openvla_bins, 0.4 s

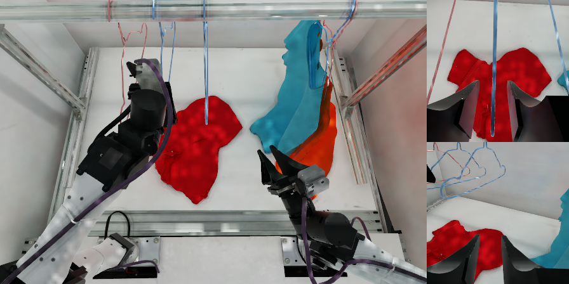R 129 26 583, -39 -91 11, 91 -38 16, 28. L -129 -101 617, 0 -70 72, 100 -3 -3, 36. Camera 900, 1 -35 -94

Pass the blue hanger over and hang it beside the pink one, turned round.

128 128 128 128 128 128 76 127 151 95 148 129 128 101
